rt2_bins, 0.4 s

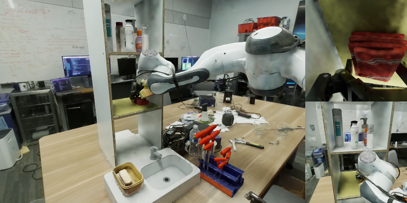R 869 -25 340, 58 -18 -79, 9 98 -15, 68. Camera 73 432 596, 79 -55 -28, -57 -82 0

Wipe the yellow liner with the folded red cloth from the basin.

0 131 131 131 127 127 127 0
